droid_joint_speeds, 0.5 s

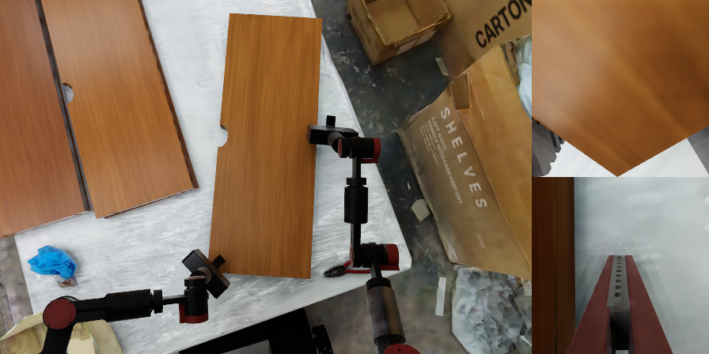R joints 138 -75 -81 -52 4 77 5, 593 -491 21, 41 -12 -91, -35 -94 -4, 0. L joints 11 111 22 -78 -83 72 -40, 262 -16 25, 0 1 -100, -88 -47 -1, 51. Camera 326 -212 1191, 14 -4 -99, -28 -96 0

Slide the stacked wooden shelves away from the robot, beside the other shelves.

[0.04, -0.03, 0.02, 0.13, 0.05, -0.13, -0.04, 1.00, 0.02, -0.02, 0.04, -0.06, 0.07, -0.05, 0.00, 0.31]
